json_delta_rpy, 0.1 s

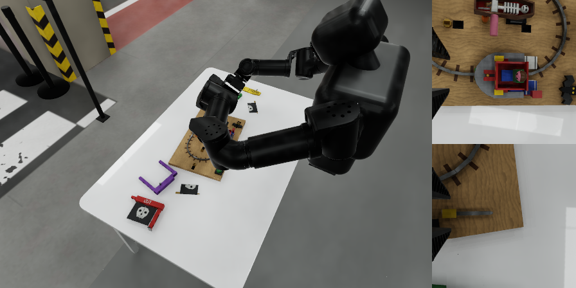R 577 -183 60, 42 5 -91, 4 -100 -4, 29. L 434 38 159, 3 -26 -96, -99 -17 2, 28. Camera 49 745 1082, 31 -55 -78, -87 -50 0

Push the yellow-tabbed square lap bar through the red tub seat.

{"right": {"position": {"x": 1.6, "y": 0.1, "z": -2.8}}, "left": {"grip": 0.29}}
